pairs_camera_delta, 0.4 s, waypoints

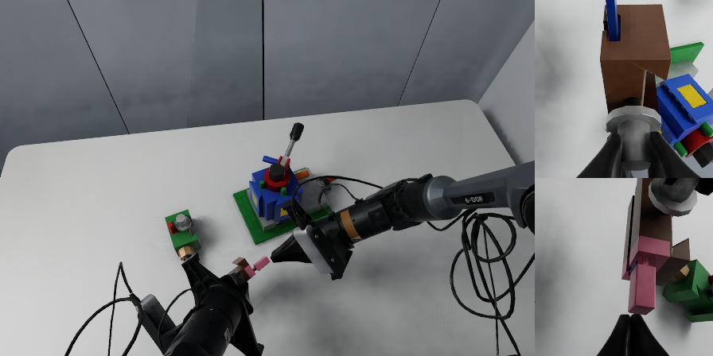R 20 134 648, -82 42 39, -54 -79 -29, 0. L -48 165 581, 19 -18 96, -57 -82 -4, 17. Camera 710, 0 -55 -83

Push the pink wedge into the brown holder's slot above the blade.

R: position x=+7 y=-9 z=+8 rotation rx=+1.1 ry=+1.6 rz=+0.9 | L: position x=-2 y=+2 z=+1 rotation rx=-0.6 ry=-0.6 rz=-0.1 grip=-17
